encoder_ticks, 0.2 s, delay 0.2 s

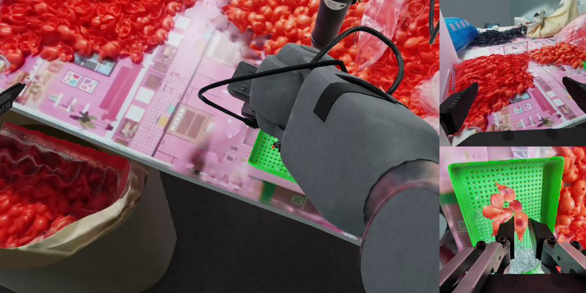R joints -110 -81 58 97 82 -32 -22, 538 -104 74, 30 -8 -95, 95 0 30, 20. L joints 98 -64 -70 -135 -40 32 25, 420 320 179, 93 -27 -26, -27 -96 3, 100. Camera 155 -135 959, 33 15 -93, 41 -91 0
799,1128,2704,3152,2985,1686,1797,20,3165,1320,1252,515,1597,2417,2334,100

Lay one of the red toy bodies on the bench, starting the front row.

799,1075,2734,3135,2938,1723,1736,8,3165,1320,1252,515,1597,2417,2334,100
